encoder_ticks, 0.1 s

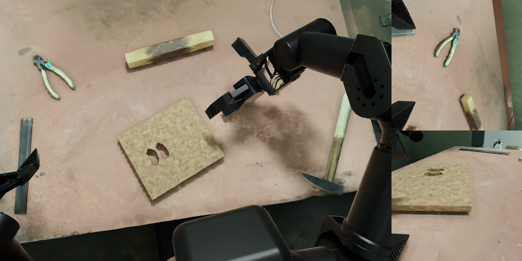R joints 57 -159 -22 -85 -142 43 53, 388 -55 60, -31 77 -55, 21 -51 -84, 103. L joints 5 34 47 -142 -19 81 -93, 370 437 162, 75 -32 -58, -38 -92 2, 103. Camera 165 27 921, 22 -3 -98, -16 -99 0
2697,242,1797,1086,430,2534,2653,103,2104,2430,2581,427,1830,2975,993,103

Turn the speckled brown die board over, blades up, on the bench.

2703,233,1799,1096,426,2537,2653,103,2104,2430,2581,427,1830,2975,993,103
